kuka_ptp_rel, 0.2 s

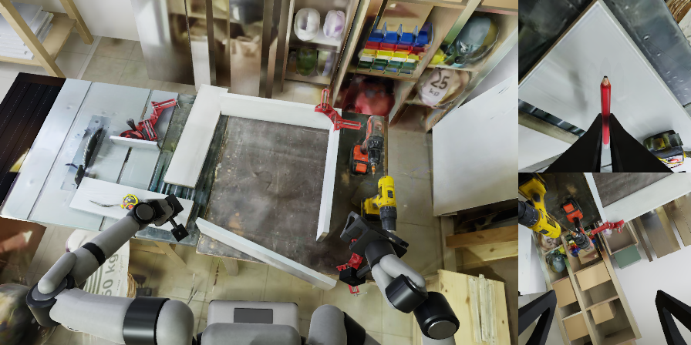R joints 42 70 126 -141 28 -40 -90, 276 -260 422, 79 -2 -61, 31 87 38, 89. L joints -51 73 -68 -109 -46 -11 -55, 413 307 58, 22 16 -96, -61 79 -1, 6. Camera 43 -3 1172, 43 0 -90, 2 -100 2

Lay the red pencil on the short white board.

L: PTP_REL {A1 0.68, A2 -0.62, A3 0.00, A4 0.60, A5 -0.59, A6 0.34, A7 0.34}
L: GRIP(0.0)
